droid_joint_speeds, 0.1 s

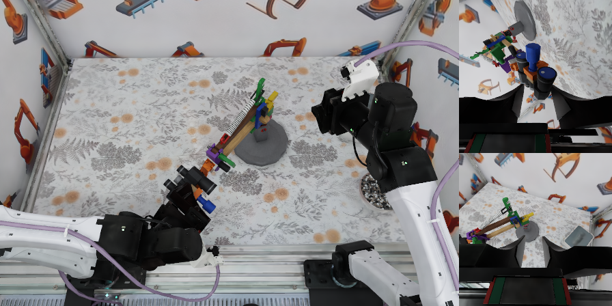R joints 11 53 65 -30 -12 -2, 298 -219 333, 88 36 -30, 38 -93 -1, 40. L joints -92 57 43 -44 -49 58, 137 101 191, 72 -38 -57, -35 51 -78, 62. Camera -177 -3 948, 50 -1 -87, 0 -100 1

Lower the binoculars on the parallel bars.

[0.00, 0.00, 0.00, 0.00, 0.00, 0.00, 0.56, -0.01, 0.01, 0.01, -0.02, 0.00, -0.03, 0.32]
